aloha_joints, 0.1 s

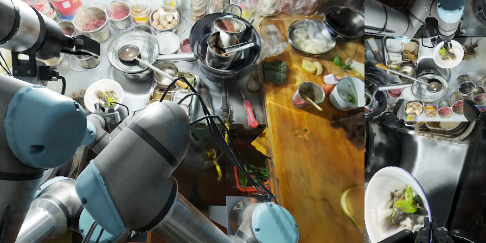R joints 143 -41 99 -179 -112 -58, 421 387 134, 58 15 -80, -77 -21 -60, 5. L joints 72 -126 112 -103 -82 -15, 373 281 600, 46 0 -89, 1 100 1, 87. Camera 48 16 988, 38 2 -93, 3 -100 -1
[1.265, -2.200, 1.960, -1.790, -1.426, -0.259, 0.99, 2.494, -0.714, 1.733, -3.124, -1.954, -1.017, 0.05]

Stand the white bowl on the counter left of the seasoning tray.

[1.265, -2.200, 1.960, -1.790, -1.426, -0.259, 1.00, 2.492, -0.695, 1.729, -3.136, -1.948, -1.015, 0.00]
